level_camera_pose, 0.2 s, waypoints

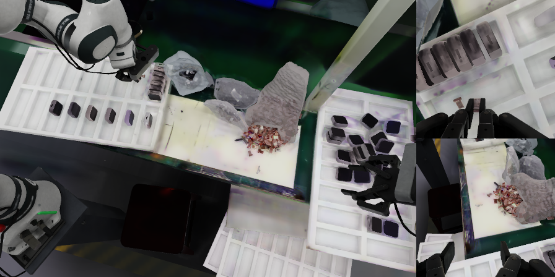R 357 649 121, -58 77 27, 43 0 90, 66. L -257 797 518, -1 100 0, -55 0 -84, 13. Camera 853, 0 94 34, 100 0 0
R589662280442577527543500590066 L436699379499600500445500416013

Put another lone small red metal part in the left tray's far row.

L437703380500600500444500417000
